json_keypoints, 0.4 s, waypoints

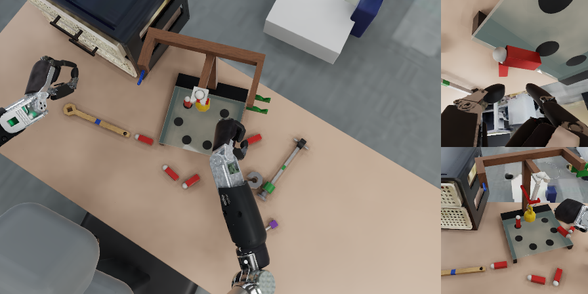R 500 -192 61, 56 -33 -76, 60 80 10, 26, tips 23 25 160, 9 60 150, -2 34 79, -16 33 80, -26 24 71. L 494 285 95, 80 -16 -58, 56 54 63, 0, tips -24 39 155, -10 48 144, 2 34 81, 17 32 80, 27 23 72. Camera 226 -231 1097, 21 8 -97, 39 -92 1
{"right": {"points": [432.9, -152.5, 152.1, 486.6, -210.1, 58.7, 514.1, -173.4, 63.2], "thumb": [23.0, 24.9, 159.7], "index": [9.2, 59.6, 149.9], "middle": [-1.9, 33.9, 79.2], "ring": [-16.1, 33.2, 79.7], "little": [-25.7, 24.4, 71.3]}, "left": {"points": [397.4, 304.0, 163.6, 499.2, 290.1, 100.9, 488.0, 279.1, 88.3], "thumb": [-23.9, 39.4, 154.7], "index": [-10.0, 47.5, 144.1], "middle": [1.5, 33.8, 80.7], "ring": [17.0, 32.3, 80.3], "little": [26.5, 23.4, 71.8]}}

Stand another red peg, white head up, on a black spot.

{"right": {"points": [460.8, -165.2, 148.6, 486.4, -225.7, 44.9, 522.5, -187.5, 44.8], "index": [9.1, 58.7, 149.7]}, "left": {"points": [397.4, 303.7, 163.7, 499.2, 290.0, 100.8, 488.0, 279.1, 88.3], "thumb": [-23.9, 39.4, 154.8], "index": [-10.0, 46.7, 143.7]}}
